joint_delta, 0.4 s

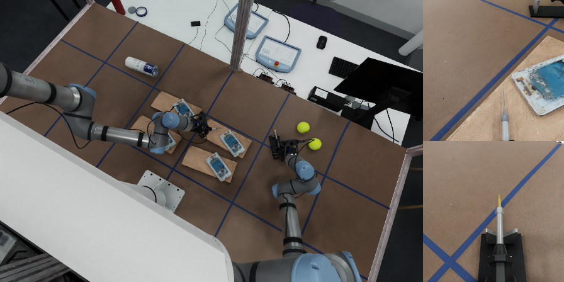R joints 54 -78 67 -9 113 29, 610 -488 49, 48 34 -81, 59 -81 0, 21. L joints -25 -139 -66 -146 -90 -28, 513 -82 54, 40 -50 -77, -78 -63 0, 7. Camera 143 -292 1247, 25 13 -96, 48 -88 0

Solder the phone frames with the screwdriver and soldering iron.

R515486554461512578480 L491515446539492422493
